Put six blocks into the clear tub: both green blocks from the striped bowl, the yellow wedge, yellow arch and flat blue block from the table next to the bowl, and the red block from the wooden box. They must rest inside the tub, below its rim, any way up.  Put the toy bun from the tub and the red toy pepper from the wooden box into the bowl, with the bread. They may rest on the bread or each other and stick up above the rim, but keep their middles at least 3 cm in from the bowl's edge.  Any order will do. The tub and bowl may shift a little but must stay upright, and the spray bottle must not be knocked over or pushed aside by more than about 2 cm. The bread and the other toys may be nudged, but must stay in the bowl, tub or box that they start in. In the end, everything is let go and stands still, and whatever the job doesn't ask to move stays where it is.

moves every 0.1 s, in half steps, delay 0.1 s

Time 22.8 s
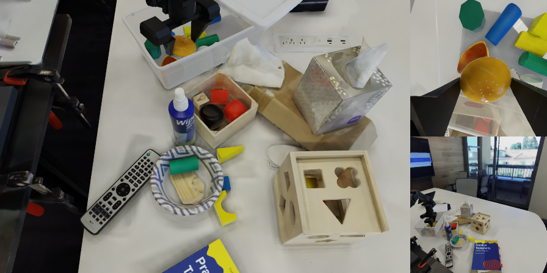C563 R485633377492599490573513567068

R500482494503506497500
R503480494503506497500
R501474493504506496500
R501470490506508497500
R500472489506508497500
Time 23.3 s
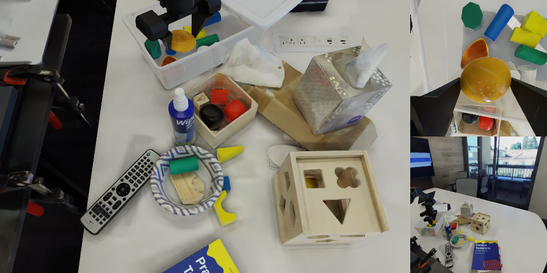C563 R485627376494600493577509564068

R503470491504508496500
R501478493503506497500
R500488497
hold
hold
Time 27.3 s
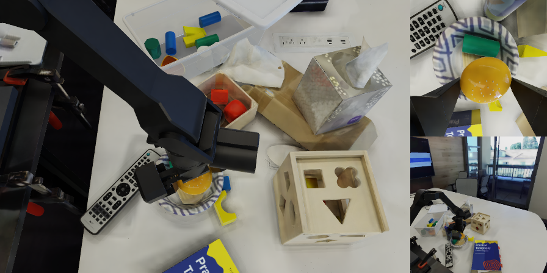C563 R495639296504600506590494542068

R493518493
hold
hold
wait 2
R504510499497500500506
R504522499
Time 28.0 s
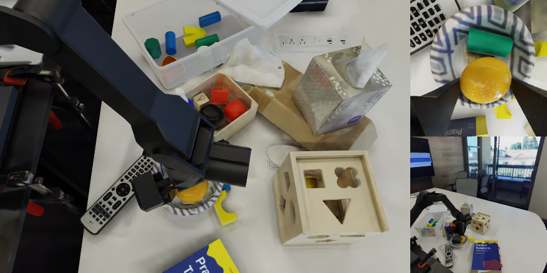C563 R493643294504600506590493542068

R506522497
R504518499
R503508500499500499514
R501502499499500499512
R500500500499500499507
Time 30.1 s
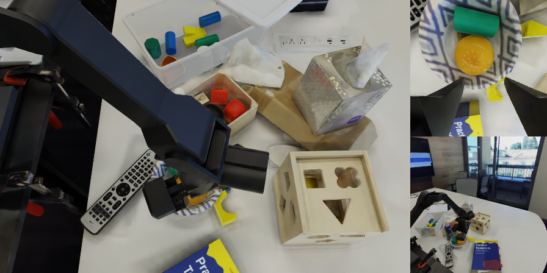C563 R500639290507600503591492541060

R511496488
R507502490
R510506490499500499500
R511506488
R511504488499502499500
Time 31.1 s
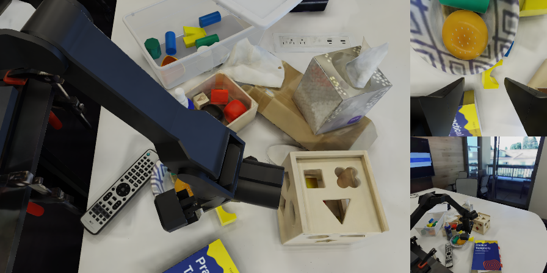C563 R506639284510599500591491539060

R506504494
R506504494
R506502494499502499500
R505502491
R505504491
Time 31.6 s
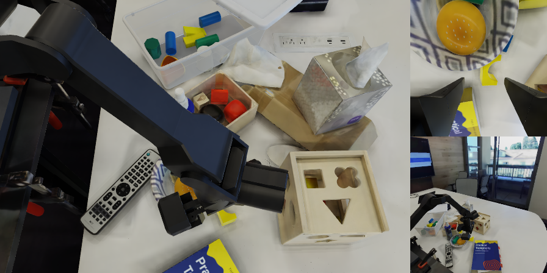C563 R507640282512599499592490539060

R507502493
R506504494499500499500
R506504494
R506504494
R503502497
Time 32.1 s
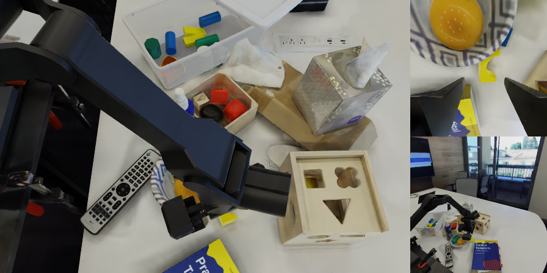C563 R509640280513599498592489538060

hold
hold
hold
R504512496500500497494
R510520493499500496494
R513526493
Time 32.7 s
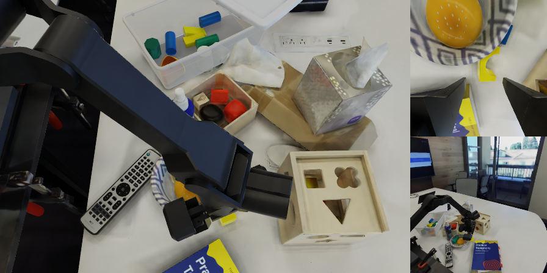C563 R510641280513599497592489538055

R508518494500500497500
R507520498
R506526500
R503526500
R503522503
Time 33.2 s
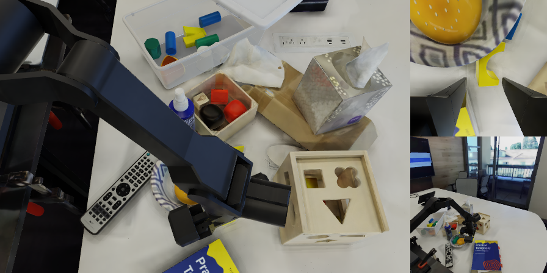C563 R512647278515599497592487538053

R503510500500500500494
R501504499500500500494
R500500500500500500489
R499502501500500500489
R500500503500500500494
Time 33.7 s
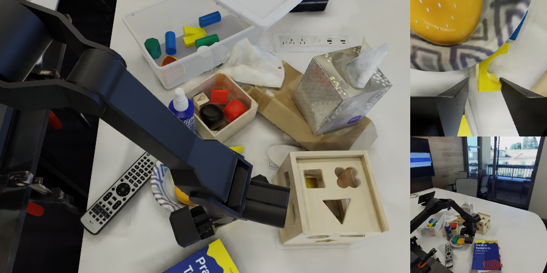C563 R512649278515599497592487538038

R499500501501500501489
R500500500500500500489
R500502500500500500489
R500502503500500500489
R501500501500500500494
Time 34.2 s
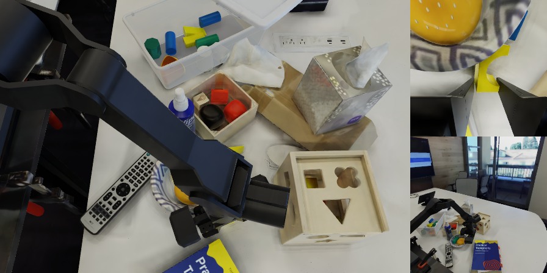C563 R512649278515599497592487538029

R499500499500500500489
R499500499500500500494
R499502501500500500494
R508496491491502497494
R514492480483502495505
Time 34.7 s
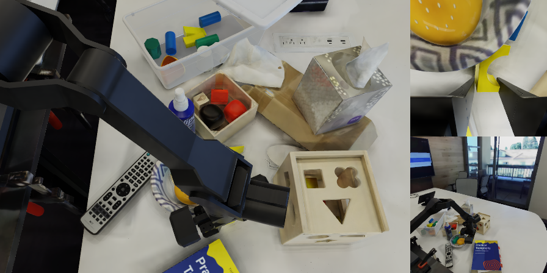C563 R512649278516599496591487538028

R512492479484502493500
R508486483487502493500
R507476487489502495500
R510474487490502496500
R505472491494502497500
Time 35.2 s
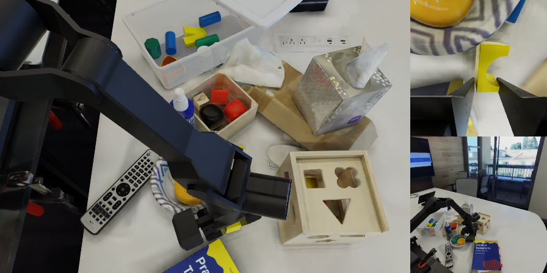C563 R515646274520597484591487539029

R500470497
R499468499
R500468500500498500500
R500482500
R499482501497488506500
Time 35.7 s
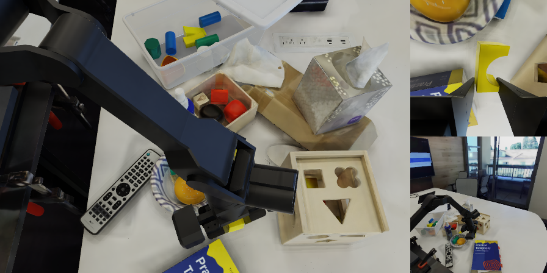C563 R515639274520596483591487539029

R497480503493476513500
R499474507492468517500
R497474506493468516500
R500482503495482509500
R500494500499494501500
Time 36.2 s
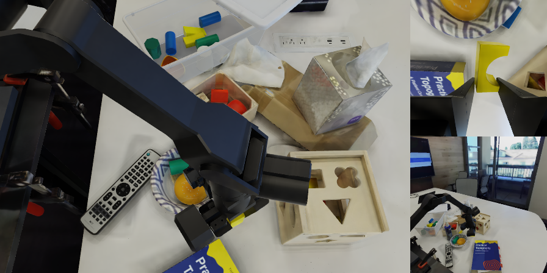C563 R515634276513598482582499557029

hold
hold
hold
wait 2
R505492515500498500500
R510482556503494503500
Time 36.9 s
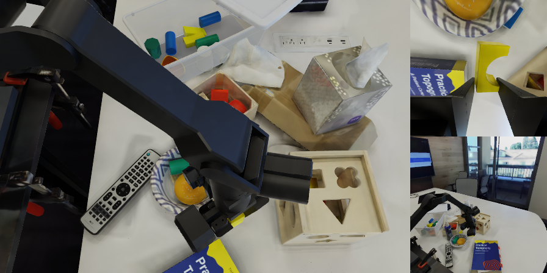C563 R515634275513597482581500558029

R515464614504486504500
R512446667507480504500
R496434707509474508500
R469426728509472511500
R444418734506470511500
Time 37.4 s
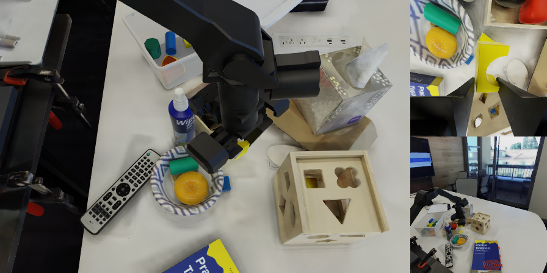C563 R516622312511599488571500570029

R411418725504470513500
R394416706503472514500
R385426672502474513500
R391436634499480510500
R407452594497484509500
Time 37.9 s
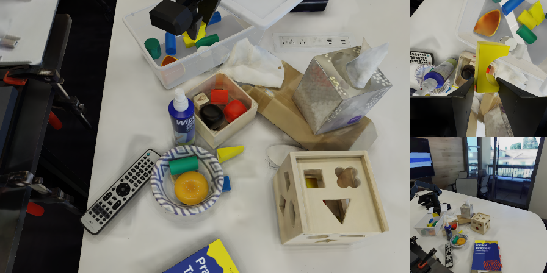C563 R493602362502600493552505585029

R442468552499490504500
R476488519
R496498504
hold
hold
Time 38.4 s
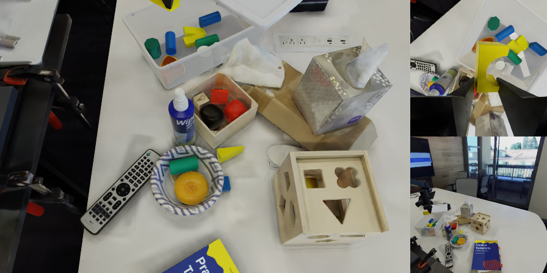C563 R484597372501600492547507588029

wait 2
R504524501497498500500
R511586508490492502500
R513658510482488505500
R503698503476484505500
R493686493480484503500
R490626490487488502500
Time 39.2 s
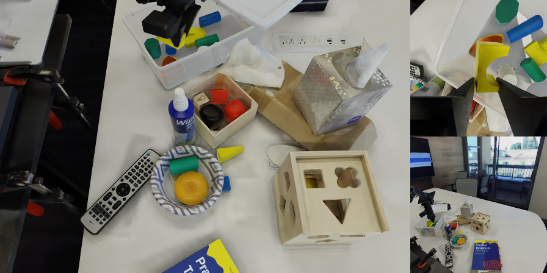C563 R485628373499598480539519590029

R496554496494496500500
R501508501
R503498503
hold
hold
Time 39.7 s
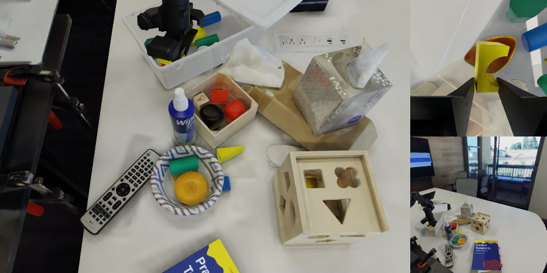C563 R484639372499597476536522591029

hold
R499502513500500500506
R498506523
R498508528501502501500
R493514527
R495514526503502503500
R496512518
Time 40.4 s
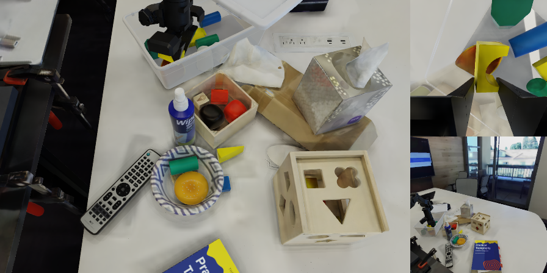C563 R483641377498597477536522590029

R499512510
R500514503
R499510501500500500514
R500504500500500500512
R500502500500500500507
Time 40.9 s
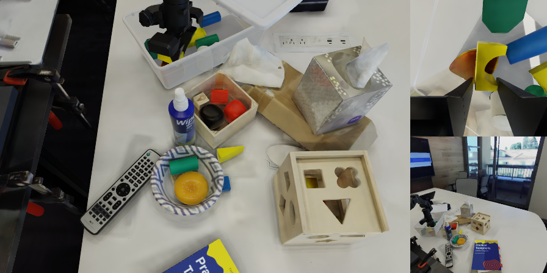C563 R482644379497597477536522590039

hold
hold
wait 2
R499488499
R500476500
R500468497
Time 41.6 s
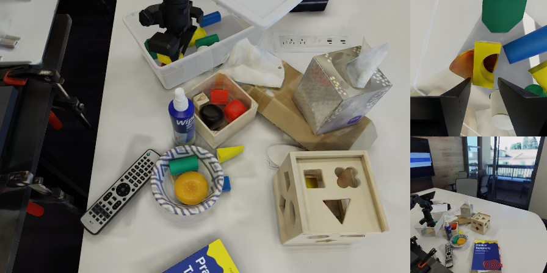C563 R482643379497597478537522590040

R500476500
R497478497503514497509
R496476496504526493509
R493474496505534491505
R493472496505534491500
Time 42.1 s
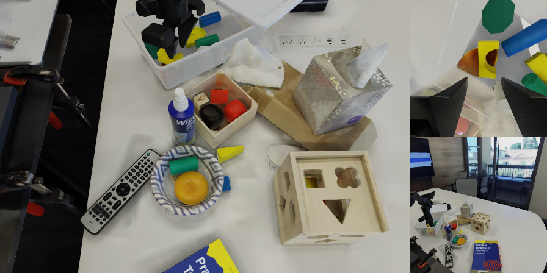C563 R482636378498598479547520586050

R494484494503522494500
R500494497500508497500
hold
hold
hold
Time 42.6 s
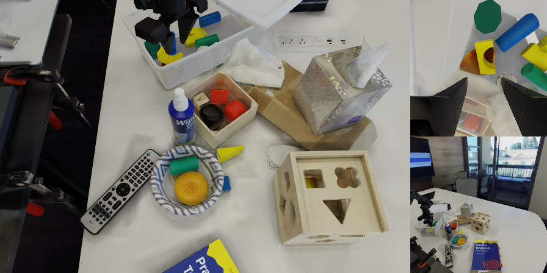C563 R481633378499598481558516580050

hold
R511480488503510500500
R537430458507538496500
R566368419514570491500
R576326387518592487500
R557322369518594487500
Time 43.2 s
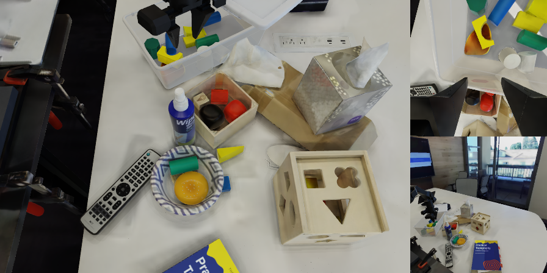C563 R490616367499599487581509558050

R533346379514582488500
R511400419510554493500
R502456469506524497500
R499492496
hold
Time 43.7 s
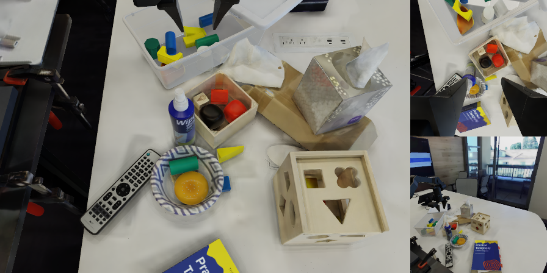C563 R496589347501600496599499512050

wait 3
R503504497500502500500
R513514490500512500500
R524530481501526499500
R535544470504540496500
R540558461506550494500
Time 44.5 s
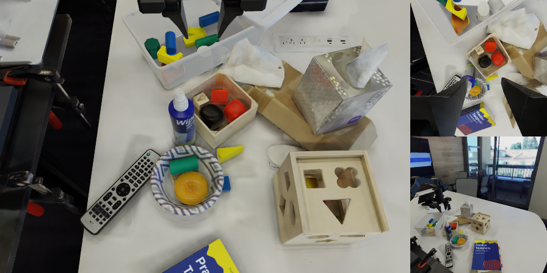C563 R499593345501600496600499501050

R544568451506558494500
R547576440506564494500
R545580433508570494500
R542584427508574494500
R537586421508576494500
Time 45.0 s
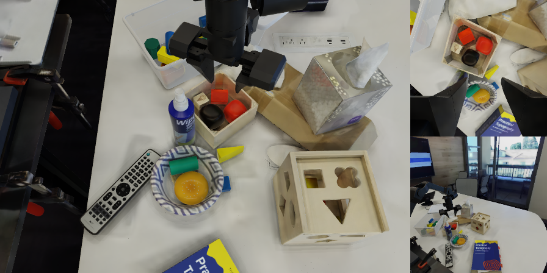C563 R510612330506600499586495449050

R530584420508574494500
R523582422510572493500
R515576423510568493500
R510570429508562494500
R504560438507554496500
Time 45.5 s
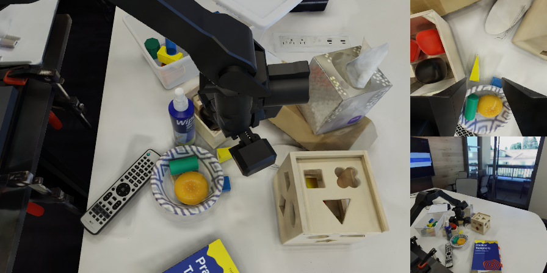C563 R515632311511599500539496408050

R502548449507544496500
R502534463506532497500
R501520479504520499500
R500508492501508499500
hold
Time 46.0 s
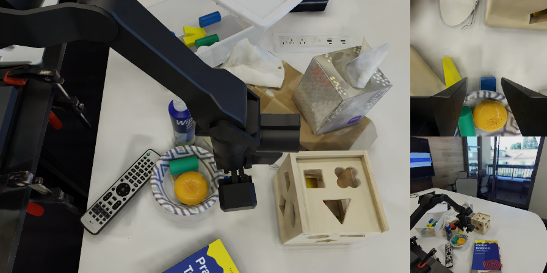C563 R515642301514599501510499400050

hold
hold
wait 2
R500510494501500499494
R500520486501502496494
R498524482
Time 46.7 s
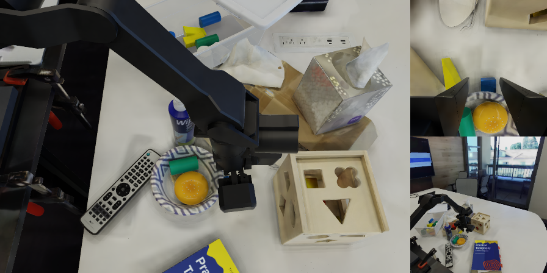C563 R515643300516599501509499400043

R501524490
R503524497
R504522501
R504520501
R500516500
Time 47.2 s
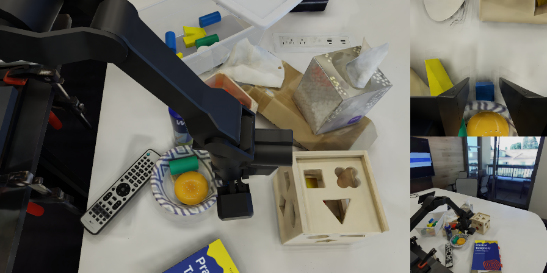C563 R515648298516599501508499400043

R496514499
R490508499
R486504497
R484502496
R486502497
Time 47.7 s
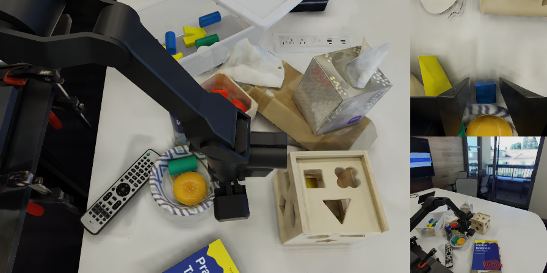C563 R514650298517599501508499400043

R492500500500500500494
R496502499500500500494
R497502500500500500489
R499502501500500500489
R499502501500498500489
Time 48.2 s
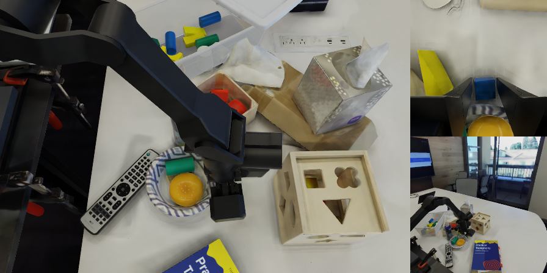C563 R512650298517599501508499400031

R499500499500500500489
R499500499500500500494
R500500500500500500489
R500500500500500500494
R500500500500500500494
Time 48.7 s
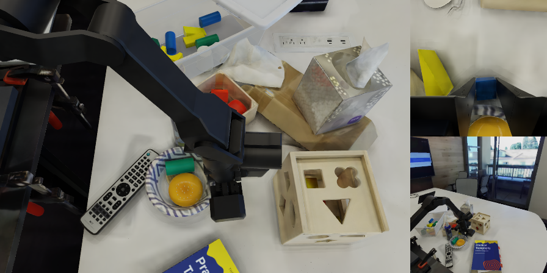C563 R512650298517599501509499400026

R510498507501500496494
R520496514503500489505
R523494517501500487500
R524492518501500487500
R526492516501500484500
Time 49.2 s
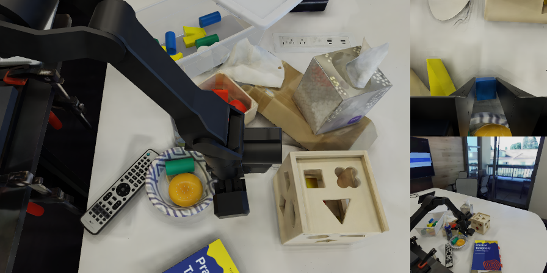C563 R516650301523597502509500400026

R526492516501500484500
R516496510500500492500
R506486506
R503476503
R501470501
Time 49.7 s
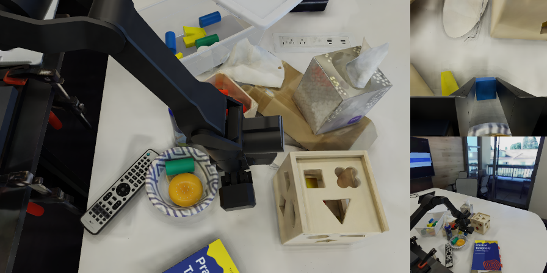C563 R520648303531595502509500400026

R503470500500500497500
R503472500
R499474504499492501500
R499472504497484503500
R499474504497482503500
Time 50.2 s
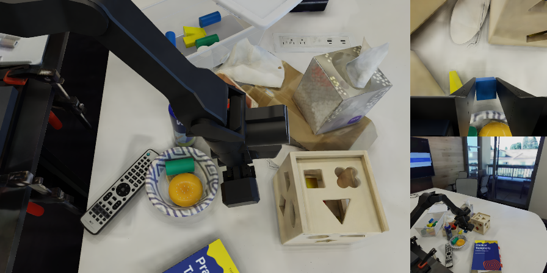C563 R520641304531595503512499401026

R497474506496476504500
R497472509492466506500
R499480507494474503500
R500492503499490501500
hold
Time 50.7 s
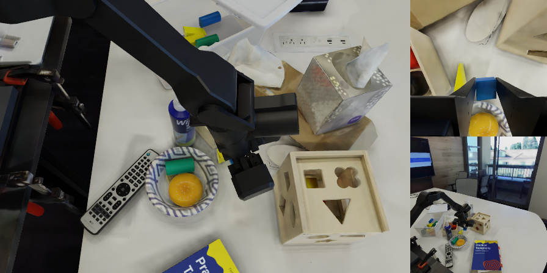C563 R519635305527596505533496406026

hold
hold
hold
R503494520499494501500
R496480574494476506500
R486456639492452509500
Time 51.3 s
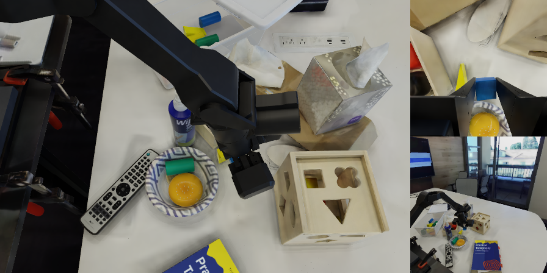C563 R519635306526596506533497406026

R466436692490432513500
R438424712489422514500
R415420707485420513500
R402424680486424512500
R408436636489438509500
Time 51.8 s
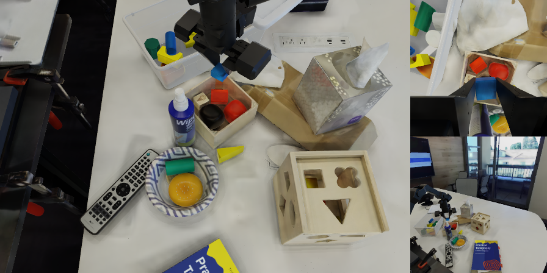C563 R506618355510599507583496444026

R438460579493462504500
R474484530496486501500
R497496503
R504498499
hold
